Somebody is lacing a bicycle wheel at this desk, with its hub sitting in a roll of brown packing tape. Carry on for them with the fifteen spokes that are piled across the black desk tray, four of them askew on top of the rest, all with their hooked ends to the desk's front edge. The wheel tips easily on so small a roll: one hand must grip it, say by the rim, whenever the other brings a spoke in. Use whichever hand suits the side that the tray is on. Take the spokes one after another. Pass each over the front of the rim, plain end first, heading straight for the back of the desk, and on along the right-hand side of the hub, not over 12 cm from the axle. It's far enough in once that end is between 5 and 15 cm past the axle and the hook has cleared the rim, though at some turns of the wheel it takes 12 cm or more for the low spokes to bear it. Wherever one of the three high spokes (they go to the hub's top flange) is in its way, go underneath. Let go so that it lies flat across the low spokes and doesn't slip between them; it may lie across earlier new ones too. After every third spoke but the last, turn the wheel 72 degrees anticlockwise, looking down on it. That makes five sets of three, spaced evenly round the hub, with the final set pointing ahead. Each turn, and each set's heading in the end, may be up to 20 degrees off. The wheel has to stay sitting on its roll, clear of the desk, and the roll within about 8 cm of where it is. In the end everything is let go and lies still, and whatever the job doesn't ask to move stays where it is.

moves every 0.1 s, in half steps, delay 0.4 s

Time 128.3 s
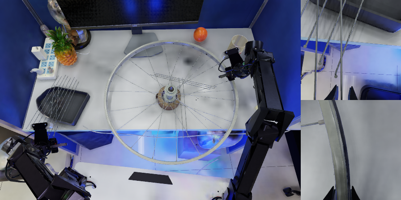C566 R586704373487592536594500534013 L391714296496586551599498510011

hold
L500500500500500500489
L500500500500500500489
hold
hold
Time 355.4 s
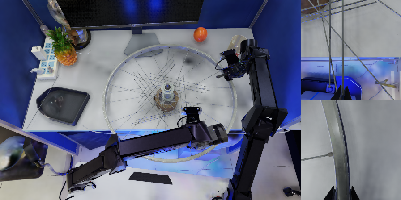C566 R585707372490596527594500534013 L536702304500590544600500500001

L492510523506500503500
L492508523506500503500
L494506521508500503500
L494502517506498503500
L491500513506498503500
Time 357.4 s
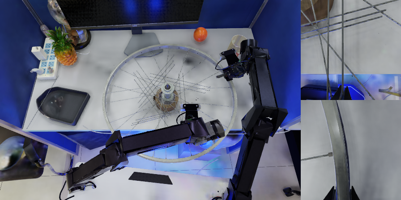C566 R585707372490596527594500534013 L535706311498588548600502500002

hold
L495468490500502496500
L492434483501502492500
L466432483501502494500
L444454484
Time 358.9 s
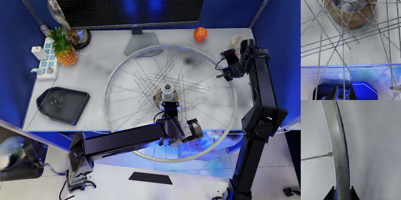C566 R585707372490596527594500534013 L511692307496587549600506498010

L452500501501504508500
L440502500501504510500
L426500502503504512500
L448500503503504508500
L448500503501504508500
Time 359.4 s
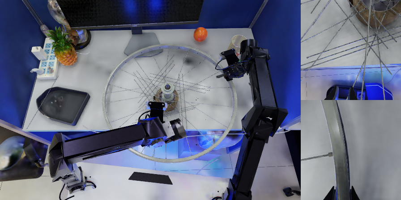C566 R585707372490596527594500534013 L498692307492586550599512495010

L438502502501506508500
L426500502501506512500
L450500503503504508500
L448502503501504510500
L436504503501504510500
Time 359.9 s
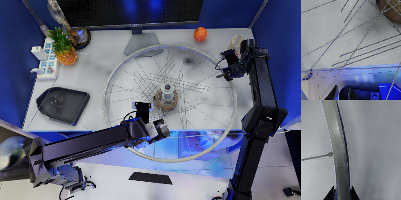C566 R585707372490596527594500534013 L483692307488585552598518493010

L426500502501506512500
L450500501501506510500
L450502503501506510500
L436504501501504512500
L424502502501504512500
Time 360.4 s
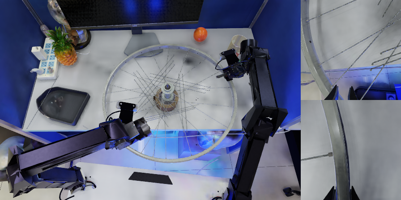C566 R585707372490596527594500534013 L467691307483583553596525491010

L448502503501504510500
L450502503501506510500
L438504502501506510500
L426502502501506512500
L450502503501506510500
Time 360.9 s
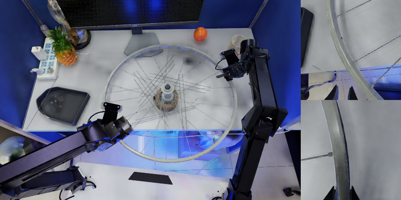C566 R585707372490596527594500534013 L451691307478581555594532489010

L452504503501508510500
L440506504501506510500
L430504503499506512500
L456504505499508508500
L456506505499510508500
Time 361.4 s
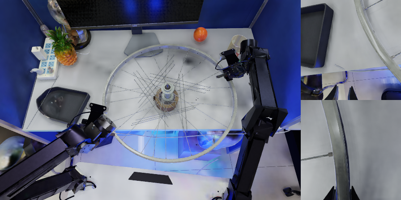C566 R585707372490596527594500534013 L437691307475579556592538487010

L444510504499510508500
L434508505499510510500
L460506506499510508500
L461506508501512508500
L445508510501510508500
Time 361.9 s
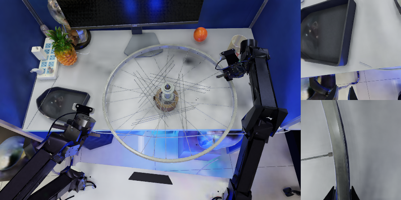C566 R585707372490596527594500534013 L421692307469576558588545487010

L435508511501512510500
L459504514503514506500
L459506512503514506500
L447508514503512508500
L435508513503512510500
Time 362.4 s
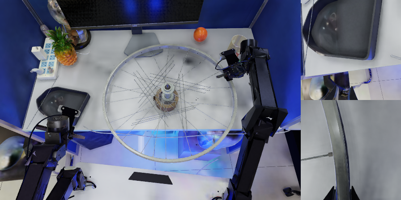C566 R585707372490596527594500534013 L406693306464573558584552486010

L457504516505514508500
L457506516507514509500
L445510516507514509500
L433512515505512512500
L456504519507514509500
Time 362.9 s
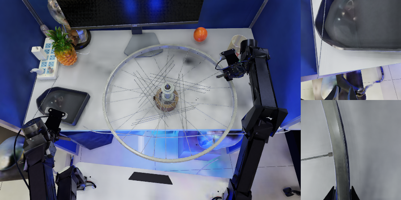C566 R585707372490596527594500534013 L391696306461571559581557484010

L455510517507512509500
L445516516507512509500
L441520514507512511500
L453510517507512511500
L465510516507510509500
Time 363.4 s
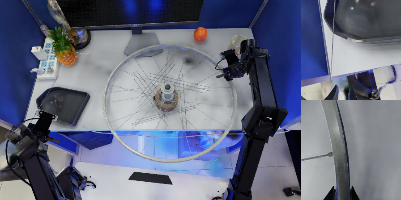C566 R585707372490596527594500534013 L378700307459568561576562481010

L473514513507508507500
L479514512507508505500
L483510512506508503500
L487506511506508503500
L489506511506508503500
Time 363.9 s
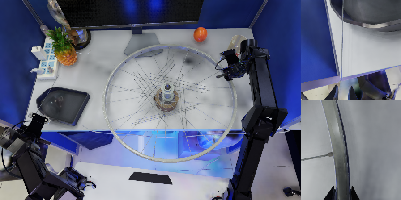C566 R585707372490596527594500534013 L366706307457566562572566479010

L491506511506508503500
L491504511506506503500
L491504511504506502500
L495502511504506502500
L499498510506506501500
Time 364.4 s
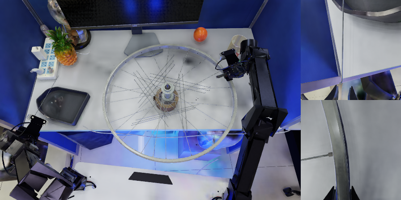C566 R585707372490596527594500534013 L362709307457564563570568479010

L499494512506506501500
L503496510504506500500
L505498510504506500500
L505496510504506500500
L503496508
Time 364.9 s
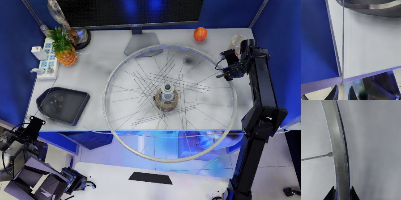C566 R585707372490596527594500534013 L360711307456563564569569479010

L500498504
hold
hold
hold
L493506515
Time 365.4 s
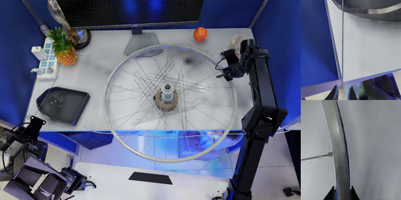C566 R585707372490596527594500534013 L360711308458563566569569478010

L491514525
L489514525
L489506513
L491504511
L491508511
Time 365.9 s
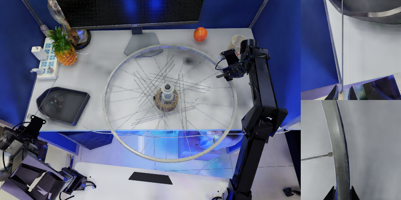C566 R585707372490596527594500534013 L360712310459562567568569477010

L491510511500494500500
L491508511
L491506511
L493506511
L495506509
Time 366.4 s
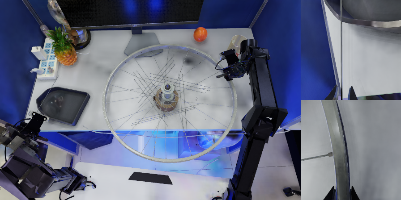C566 R585707372490596527594500534013 L359714314459562567568570477010

L494502503
L496500500
hold
hold
L498502496
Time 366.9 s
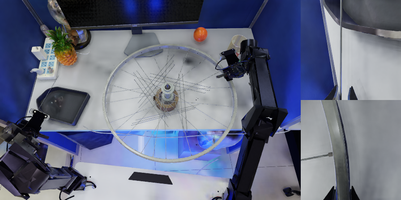C566 R585707372490596527594500534013 L358715317458562566568570478010

L498502496
hold
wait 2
L500500500500500500489
L500500500500500500489
hold
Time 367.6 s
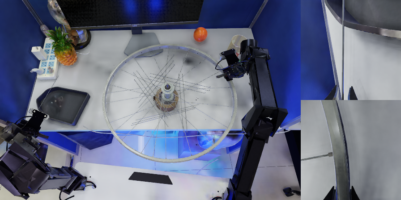C566 R585707372490596527594500534013 L357715317457562566568570479010

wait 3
L500486500
L500470500
L511448493
L522438484
L516464484
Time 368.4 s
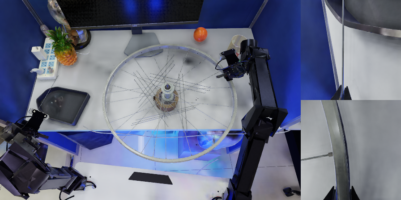C566 R585707372490596527594500534013 L357715317457562566568570479001

L509492491
L506504497
hold
hold
hold
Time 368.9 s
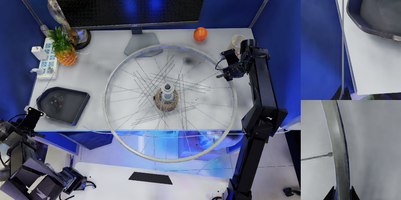C566 R585707372490596527594500534013 L359705315457562566568570479001

hold
hold
hold
hold
hold
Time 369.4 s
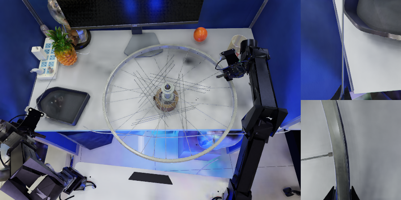C566 R585707372490596527594500534013 L360705314457562565569570479001

L530494495499500490500
L559488488496498480500
L551492487496496480500
L552498483494492479500
L562496481492492477500
L572492478493492473500
L548498481494492481500
L548500481492492481500
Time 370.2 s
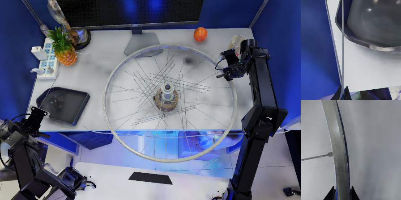C566 R585707372490596527594500534013 L369702314463566565574563478001

L560494480492492477500
L572492478493492473500
L548500481494492481500
L546498479492492481500
L558492480492492479500
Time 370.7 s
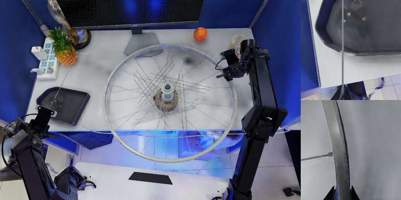C566 R585707372490596527594500534013 L383699311472574562584550478001

L570490477492490477500
L546498481492490483500
L544496479492490483500
L556492478494490481500
L568490475492490477500
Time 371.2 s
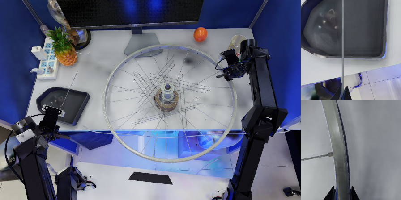C566 R585707372490596527594500534013 L398696307484580558591534478001

L542496482492490483500
L540494480492490485500
L554492476492490483500
L566490475492490479500
L540494482494488484500
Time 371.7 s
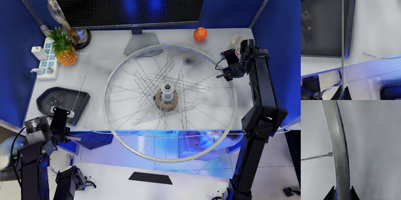C566 R585707372490596527594500534013 L413692303495583555596519480001

L538494480495488486500
L550490477494488484500
L562488474494488481500
L535494484495486488500
L535492484495486488500
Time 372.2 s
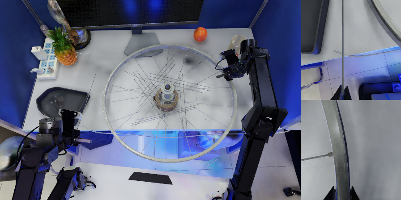C566 R585707372490596527594500534013 L426690299506585552598504482001

L548490479495488486500
L560488474494488483500
L535494484497486490500
L533492485497484492500
L546488477497486490500
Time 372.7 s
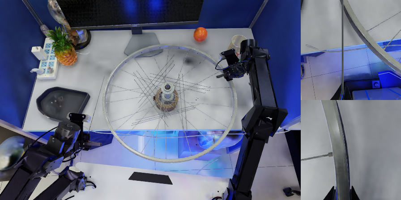C566 R585707372490596527594500534013 L440687294516586549598491484001

L557488472497486486500
L533492487499486492500
L531492485501486494500
L544488475501488492500
L555488468501488490500
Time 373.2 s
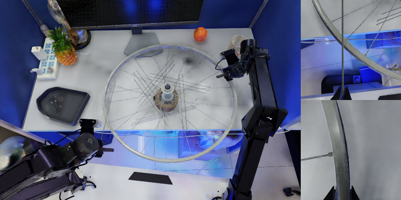C566 R585707372490596527594500534013 L454684287525585545597478487001

L533492485501488494500
L532492483501488494500
L543490471503490494500
L552490462503490492500
L532494481504490496500
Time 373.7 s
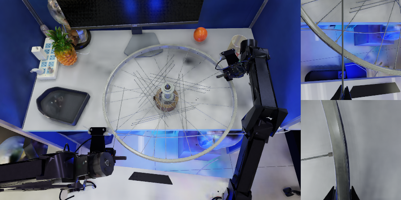C566 R585707372490596527594500534013 L466681279530585544595470493001

L532494481505490493500
L543494469505492493500
L554494460503492492500
L536494480505492491500
L536496478505492491500
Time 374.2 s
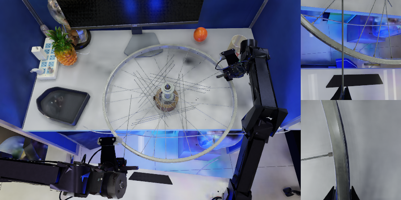C566 R585707372490596527594500534013 L476680270532584543594466497001

L545496469505492491500
L554500458505494491500
L536498478505494493500
L536498476507494493500
L543498467507494491500
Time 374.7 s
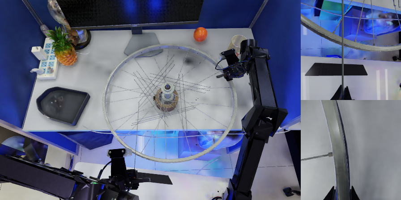C566 R585707372490596527594500534013 L487679261536583543592461500001

L552504456507494491500
L536500476505494491500
L536502476507496491500
L543502467507496491500
L552506454507496491500
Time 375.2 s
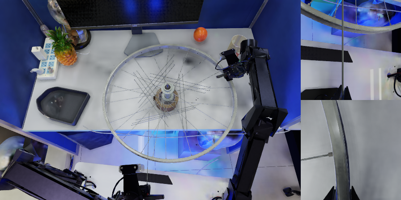C566 R585707372490596527594500534013 L497680250539581544590456501001

L534502474507496491500
L534504476507496491500
L543504467507496491500
L552510454507496491500
L534504474507496493500
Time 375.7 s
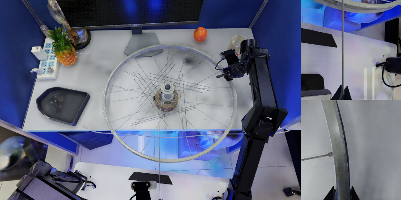C566 R585707372490596527594500534013 L507682239543579544587451503001

L532504475509498491500
L541506466509498491500
L550512455509498491500
L532506475507496493500
L532504475509496491500
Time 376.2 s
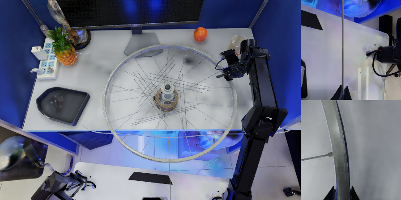C566 R585707372490596527594500534013 L517684229546576545585447504001

L541504466509496491500
L546512455509498491500
L528508477509498493500
L532504481510498495500
L547504471509498493500
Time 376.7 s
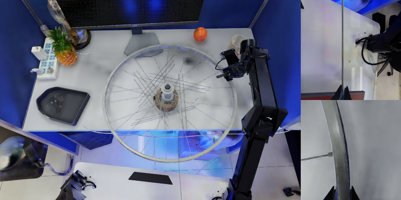C566 R585707372490596527594500534013 L527687218550573546581442504001

L552514462509498493500
L533512513509498507500
L517504563508498519500
L511500583506500523500
L503500584507502525500
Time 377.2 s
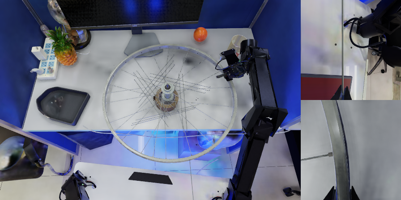C566 R585707372490596527594500534013 L537690207554570546578438504001

L496494579505504526500
L490494581505504526500
L494494557506502516500
L492494557506502516500
L491498565504504520500
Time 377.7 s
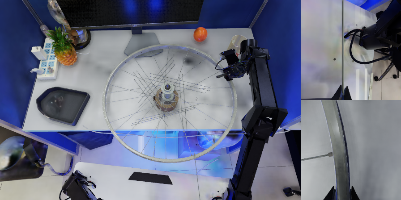C566 R585707372490596527594500534013 L542692219543577547586450504001

L493496585502504524500
L494492563504502516500
L492494555503504514500
L490496561502504516500
L491494583502502518500
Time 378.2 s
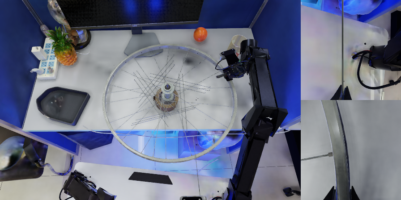C566 R585707372490596527594500534013 L541693233532583545593463504001

L492494563505502514500
L492494555503504512500
L492496561501504514500
L491498585501502514500
L490498561505502512500
